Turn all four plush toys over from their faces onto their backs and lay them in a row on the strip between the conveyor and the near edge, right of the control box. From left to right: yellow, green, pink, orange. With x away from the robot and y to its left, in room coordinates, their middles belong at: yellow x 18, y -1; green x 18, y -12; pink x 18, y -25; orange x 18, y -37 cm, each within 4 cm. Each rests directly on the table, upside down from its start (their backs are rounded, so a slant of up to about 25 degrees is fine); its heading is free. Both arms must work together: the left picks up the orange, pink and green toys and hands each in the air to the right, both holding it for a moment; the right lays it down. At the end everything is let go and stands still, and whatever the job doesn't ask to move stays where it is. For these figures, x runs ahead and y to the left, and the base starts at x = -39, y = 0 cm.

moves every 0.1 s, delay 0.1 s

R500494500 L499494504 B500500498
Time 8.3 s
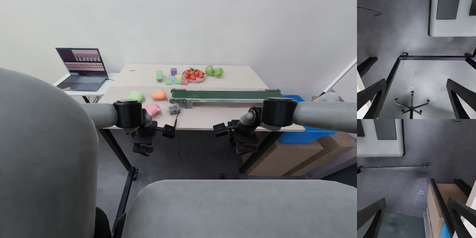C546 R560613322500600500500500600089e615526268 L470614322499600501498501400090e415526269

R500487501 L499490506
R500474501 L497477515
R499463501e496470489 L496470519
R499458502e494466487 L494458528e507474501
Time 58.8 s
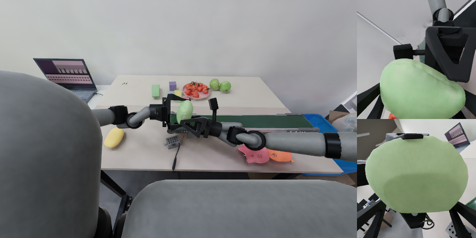C546 R503586330403487519506565576089e611546276 L511579335600505506500577437081e419540277

R499501500500500499495
R500502500500500499490
R501502500500500499490
R501502500501499499490
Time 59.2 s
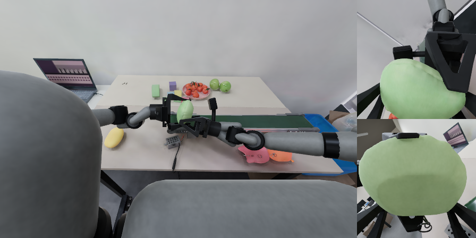C546 R502587331403488520507565575080e611547276 L512579335600505506500577437081e419540277

R500501500501499499490
R500501499501499499495
R500501499500499500495
R500501499500499500495
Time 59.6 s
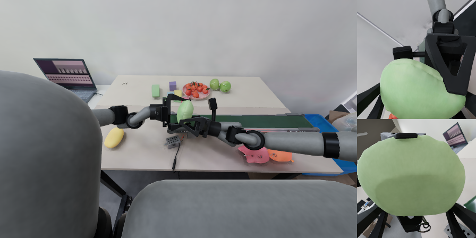C546 R502587331403488520508565575078e611547276 L512579335600505506500577437081e419540277

R499500499500499500505
hold
hold
L500500500500500500514
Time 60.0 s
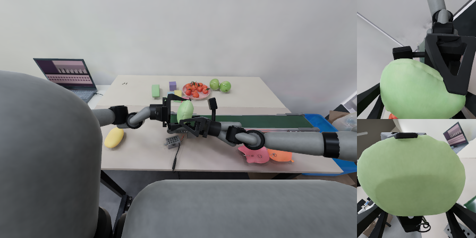C546 R502587331403489519507565575078e611547276 L512579335600505506500577437081e419540277

L500500500500500500510
L500500500500500500507
R501500502
R501500502
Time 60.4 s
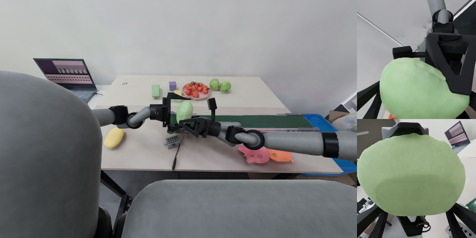C546 R502587330402488518506565576078e611546276 L512579335600505506500577437090e419540276

hold
R505501500 L497500500
R508501499 L494500500
R514503498501499496500 L485501500500501502500
R521506497503498492500 L476503500501502504500
R527509496505494485500 L465505501504504509500
R530511494506492481500 L459506502507505514500
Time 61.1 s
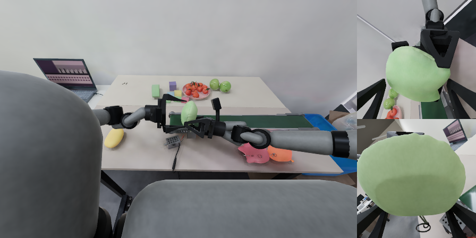C546 R507589330401495515509563577078e613542274 L506581334600509503495577437090e418539275

R531510496508490476500 L454508502509508520500
R531512496508489473500 L451512500510511524500
R531511498509489473500 L448513501512512526500
R531512497509489473500 L449513500512512527500
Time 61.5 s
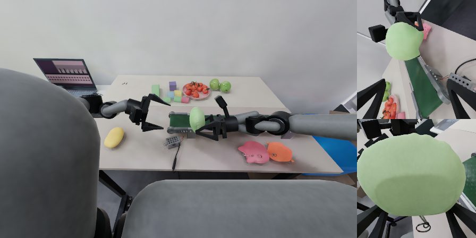C546 R519594327404528501515550585078e614529270 L487586334593537493465578448090e417532273

R531513496509489472500 L449514500511512527500
R530511496509488472500 L448513500511513527500
R530510497509488473500 L447513500511513527500
R527509495508488474500 L448513500511512526500
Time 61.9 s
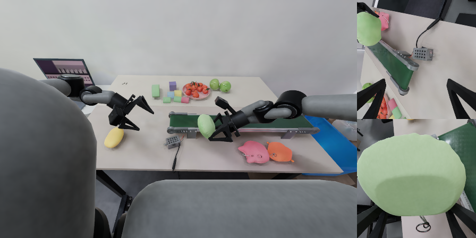C546 R532601326424565493518532593078e613520268 L466592333570570487430564469090e417527273

R527510494508488473500 L447514500511512526500
R525509494509487473500 L448515497510513526500
R524509495509487474500 L450518495509513526500
R525509495508487474500 L450518495509512526500
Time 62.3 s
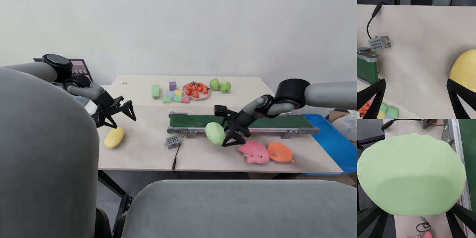C546 R545606324457590492511514598078e610514267 L444597335535593492407535492090e415526270

R524511495507488475500 L457519496507510522500
R522511496507488476500 L463522496506508518500
R517517497506490481500 L475522496504506512500
R511522498505492486500 L483520495502504508500
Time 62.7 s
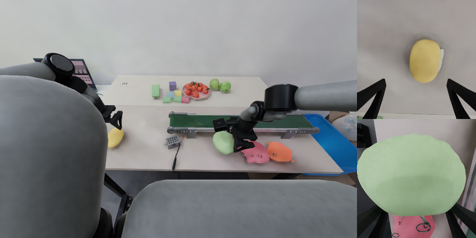C546 R556612322493600497498503600078e607512270 L428605334505600500400505508090e412527265

R505527499503496492500 L492515498501502504500
R501530500501498497500 L498511499
R502526500 L500505500
R502521498
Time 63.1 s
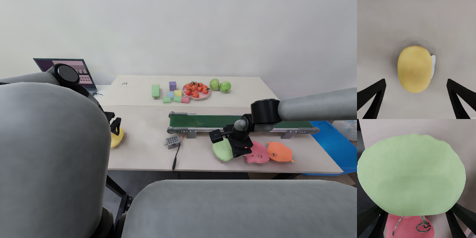C546 R558622321503600500492500600078e605516276 L424610333499600501401499510090e411529264

R500512500
R501508500
R501504500
R501503500 Le502496501
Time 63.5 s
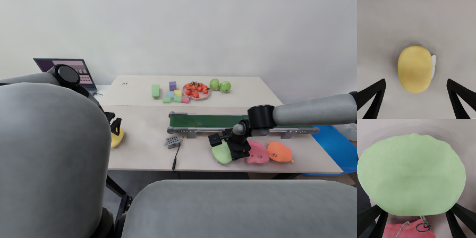C546 R558626321503600500492500600078e605519278 L424610333499600501401499511090e411529264

R501502500 Le502496501
R501502500 L499498501
R501502500 L498497503
R501502500
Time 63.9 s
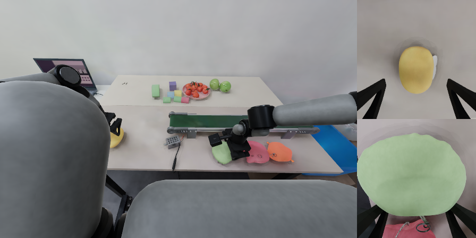C546 R558626321503600500492500600078e605519278 L425611333500600501401499511090e411529264

hold
hold
hold
hold
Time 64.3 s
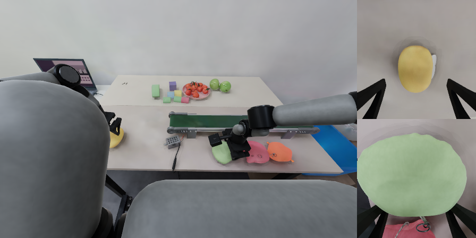C546 R558626321503600500492500600078e605519278 L424610333499600501401499511090e411529264

hold
hold
R501501500500500499514 L500508499
R500501500500500500513 L501515498499501500500
R500501499500500500508 L502524498
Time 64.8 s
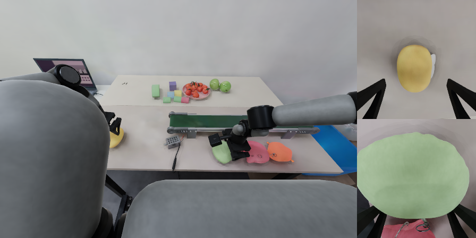C546 R558626321503600500492500600084e605519279 L424611334499600502401499511090e411529265

L503528498
R501496500 L501527498
R501492500 L501523499
R501485500 L500518500
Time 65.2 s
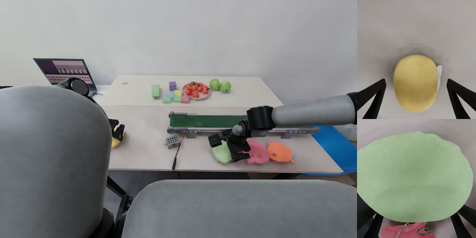C546 R559626321504600500492500600089e605519278 L424621333499600500401499512090e411534266

R501478501 L501513500
R501468500 L500508500
R501462500501499502500 L500505501
R497461503503498506500 L500502501501500500495e502496501
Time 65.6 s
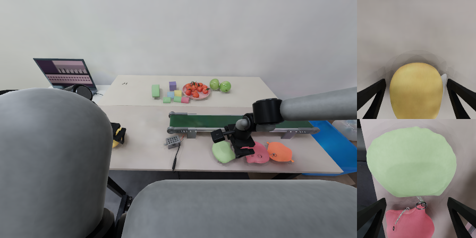C546 R560617321504600501491499600089e605514274 L425626332499600500401499512090e411537267

R495465505503497509500 L500501501501500500495e502495501
R490472507505495514500 L500499501500500500490
R486477509507493517500 L499497504501500500490
R484484508508492520500 L500498502501500500490
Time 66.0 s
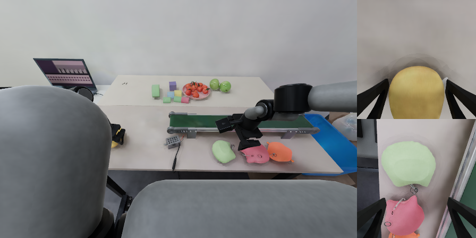C546 R557605323488599506485492599089e608508263 L425627333499600500401499512078e412536267

R481488511509492522500 L501500500500500500490
R482492510508492522500 L500495499500500500490
R485492512509492522500 L500489499500500500490
R484491511509492522500 L503477500499499499490
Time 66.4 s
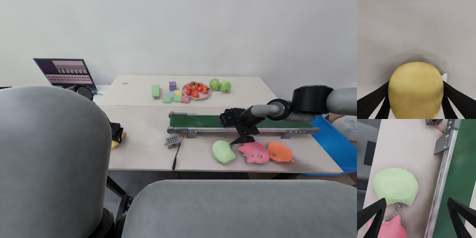C546 R547600327456589514477474594089e612510258 L424625333499600501401499512062e412536267

R484492511508492522500 L507469500499499497490
R483492511508491522500 L515465501497497493495
R483493511509491522500 L523464499495495489495
R479492509509490522500 L536469502492492483495
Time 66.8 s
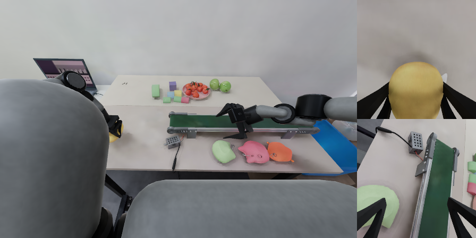C546 R541596332428568517478454586089e613516261 L430613333508600498401508508060e412531267

R479493509508490522500 L546474502491490478505
R479492510508490523500 L554479503490490475500
R479493509508490523500 L557479502489489474500e513495517
R478493508508491522500 L557479503489489474500e513496516
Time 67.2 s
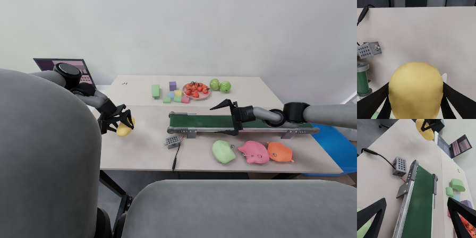C546 R534592337409539512484437576089e613527271 L449604332541590487409540490060e416528272

R478493508508491522500 L558476506490489473500
R481493507507491519500 L558475508490488473500
R484495506505493516500 L557480503488488473500
R488496504504495512500 L557480502488488473500
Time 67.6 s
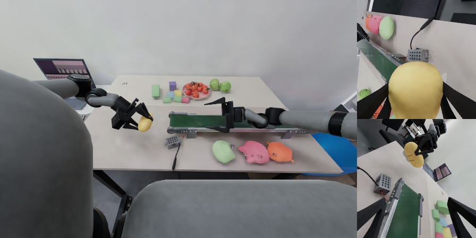C546 R526589340401510503494426567089e609542281 L473595333574565483434568468060e419529277

R491497503503497508500 L557479503488488472500
R496498501502498504500 L558481500488489472500
R499497501 L557483499487489473500
R500498502 L548485499489490476500
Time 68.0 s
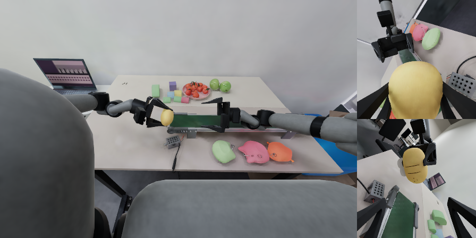C546 R523588341400501499499424565089e606549284 L495587335595529491471580448060e421534279

R500498501 L541487499491492480500
R500498501 L528492499493494486500
R500498501 L520494499495497490500
L509497499497498495500
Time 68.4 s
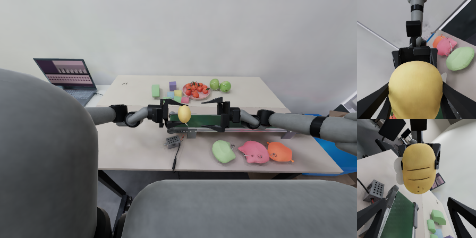C546 R524588341400501499499423564089e606549284 L510582335600504499496578438060e422541281

L504499500
hold
hold
hold
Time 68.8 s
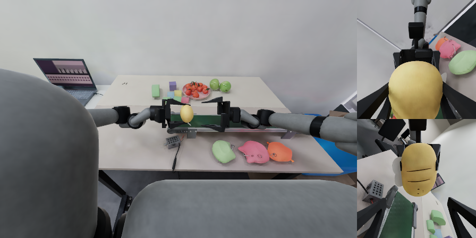C546 R524588341400500499499423564089e606550284 L511582335600502500499578437060e422542281

R494499500500502501500
R487498500501503502500
R475497499502504503500
R467497500502504503500
R465496498501502503500
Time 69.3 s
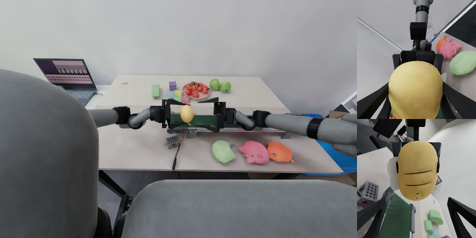C546 R518588342400499504504422562089e606551284 L511582335600501500499577437060e422542281

R468496499
R479497500
R486498499
R493499499500500500495
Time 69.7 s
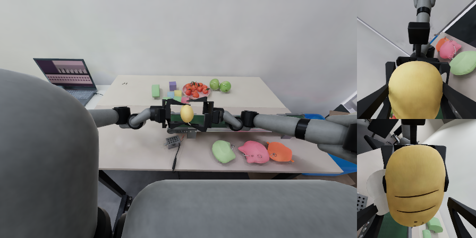C546 R507587342400497506506421562089e603554286 L512582335600501500499577437060e422542281

R497499499500500500495
R498499498500499500490
R498499498500499500490
R498499499500500500490
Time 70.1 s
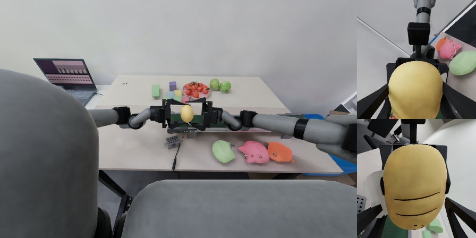C546 R506587342400497506506421562078e603554286 L512582335600501500499577437060e422542281

R499499499500500500490
R499500498500500500490
R499500499500500500490
R500499499500500500490
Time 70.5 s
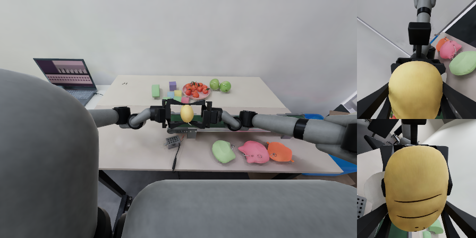C546 R506587342400497505506421562063e603554286 L512581335600501501500577436060e422542281

R500499500500500500490
R499499499500500501495
R500500499500500501495
R500499500500500500495
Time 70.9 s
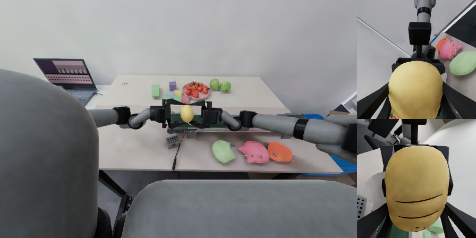C546 R506587342400497506506421562061e603554286 L512581335600501501500577436060e422542281

R500499501500500500505
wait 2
L500500500500500500531
L500500500500500500531
L500500500500500500519
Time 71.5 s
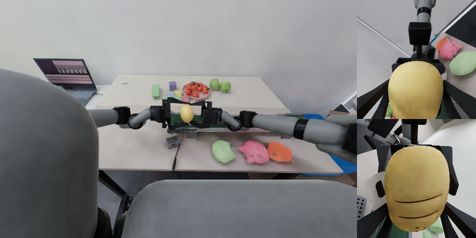C546 R506587342400497506506421562061e603554286 L512581335600501501500577436079e422542281

hold
hold
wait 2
R504500500 L497500500
R507501500 L494500500
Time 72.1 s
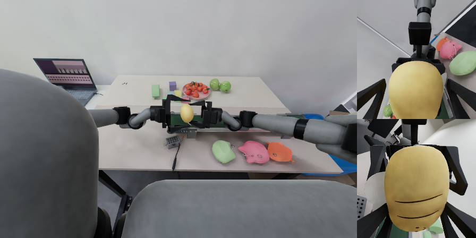C546 R506587342400497505506421562061e603554286 L512581335600501501500577436090e422542281

R512504498501499496500 L488500500
R515506497502498492500 L482500500
R517510495504496484500 L475500502
R514513492506494479500 L471500502
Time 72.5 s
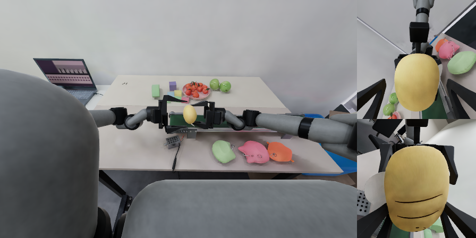C546 R510588340400503503499420561061e605551285 L507582334600500500500577436090e421541280

R510514491508493474500 L468499503
R508515490508492471500 L468500503
R507515490509491470500 L472500502
R508514491509491471500 L476499502
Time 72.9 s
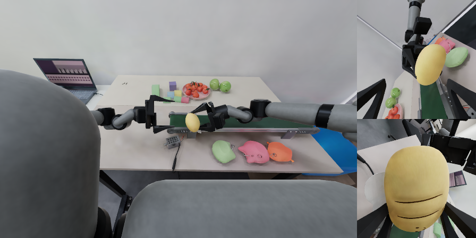C546 R513595336408539493464422551061e606540284 L496582334600500500500577436090e420540278

R507514490509491471500 L483499502
R508515490509492470500 L488499502
R508514491509492471500 L494499501
R507513491509491471500 L496499501
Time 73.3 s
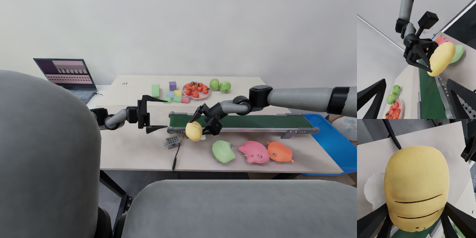C546 R516601331433574490428440536061e605529284 L490582334600500501500577436090e419540277

R506514491509491471500 L497499502
R503512490509490471500 L497498502e497504497
R504514491508491472500 L499499501e497505496
R504515492508491474500
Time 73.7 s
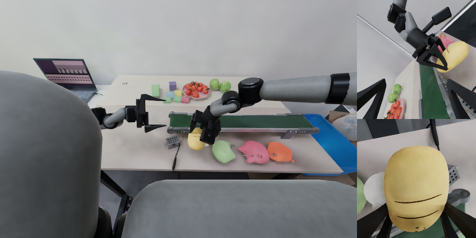C546 R519608327471595493406473521061e601523286 L489581335600501501500577436090e419540276

R503520493506493480500 L501501499
R501524495505494485500
R502528498503497491500
R500530500502499496500
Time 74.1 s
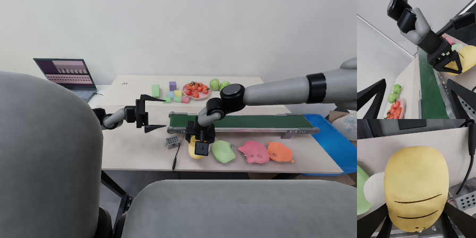C546 R520616324497600499401497509061e594523292 L489581335600501501500577436090e418540276

R503527503
R502522501
R500512502
R500507501
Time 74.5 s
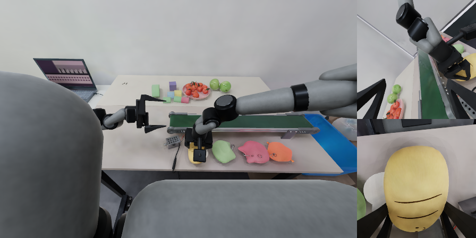C546 R521625324500600500400500509061e592528294 L489581335600501500500577436090e418541276

R502504502 Le497504497
R502504502 Le497504497
R502503502
R502503502
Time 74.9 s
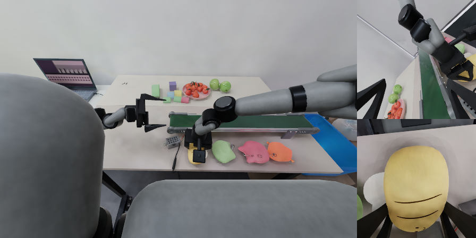C546 R520626324499600500400499509061e592529295 L489581335600500501500577436090e418542275

R502503502
R502503502
R502502501
R502501501
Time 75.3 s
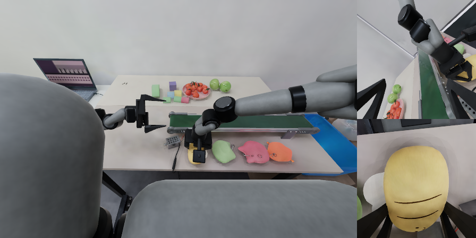C546 R520626324499600501400499509061e592529295 L489581335600501501500577436090e418542275

hold
hold
hold
hold
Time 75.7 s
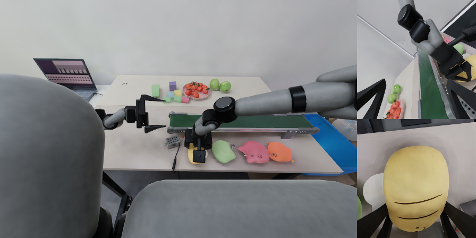C546 R521627324500600501400500509061e592529295 L489581335600501501500577436090e418542275

hold
R500501500500500499521
R500501500500500499521
R499500499499500500513
R497498500
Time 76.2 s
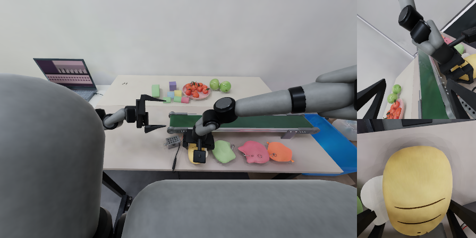C546 R521627324500600501400500510080e592529295 L489581335600501501500577436090e418542275

R498498500
R499499499
hold
R499495499
R499491500
R500481501
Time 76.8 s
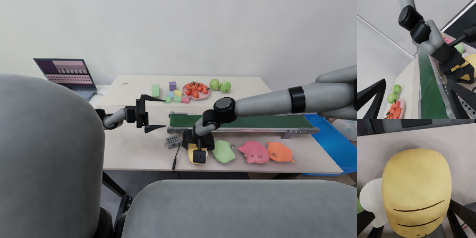C546 R521627324500600500401500510081e592528295 L489581335600501501500577436090e418542275

R499472501
R500459502501499500509
R503451502501500500509
R502450502502500500505
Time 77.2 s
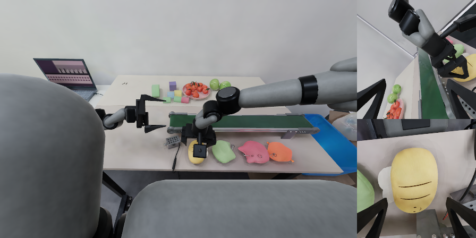C546 R520615323499600499400500509086e593523292 L489581335600501501500577436090e418542275

R503455502
R502468501
R502477501
R502489499
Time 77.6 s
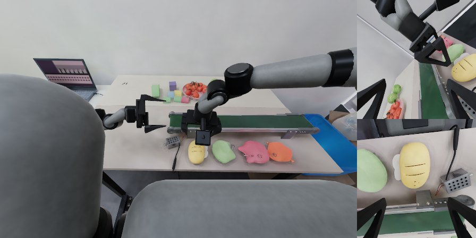C546 R520600324499600500400499510089e595514288 L489581335600501501500577436090e418542275

R501495499
R500497500
R500497500
R500498500
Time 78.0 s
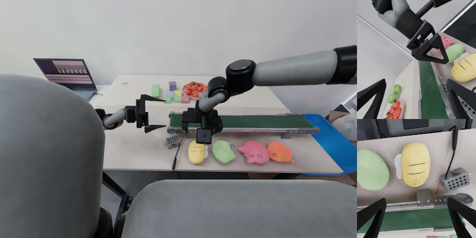C546 R520598324500600500400500510089e595513287 L489581335600501501500577436090e418542275

hold
hold
hold
hold
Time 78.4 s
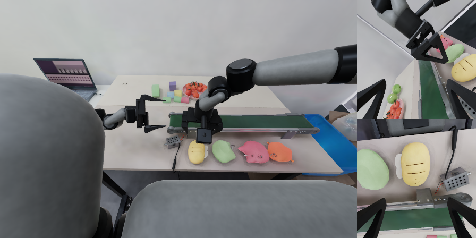C546 R521598324500600500400500510089e595513287 L489581335600501501500577436090e418542275

hold
hold
hold
hold
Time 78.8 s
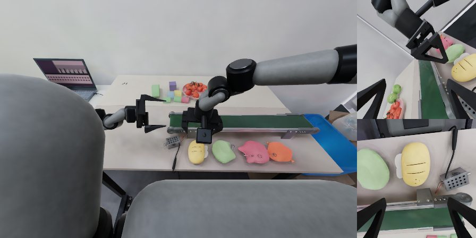C546 R521598324500600500400500509089e595513287 L489581335600501501500577436090e418542275

hold
hold
hold
hold
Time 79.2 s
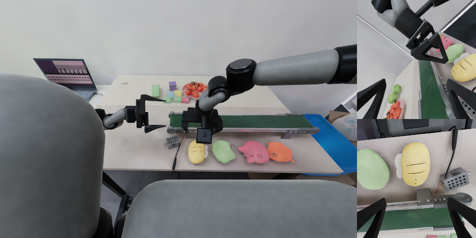C546 R521598324500600500400500509089e595513287 L489581335600501501500577436090e418542275

done
